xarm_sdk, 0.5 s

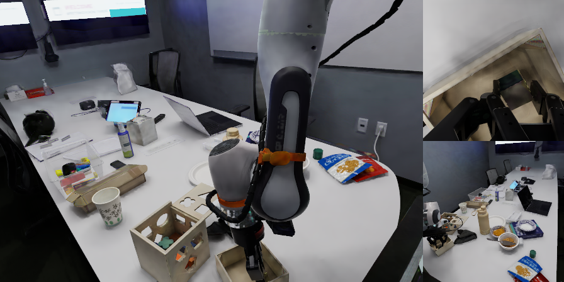R 319 196 37, -22 -5 -97, -67 74 11, 40. Camera 37 523 613, 71 -56 -43, -65 -75 -10
arm.set_servo_cartesian([319.4, 195.5, 37.1, 173.4, -11.3, -136.6])
arm.set_gripper_position(384)

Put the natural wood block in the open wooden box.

arm.set_servo_cartesian([324.7, 194.0, 35.5, 175.0, -11.8, -137.7])
arm.set_gripper_position(3)
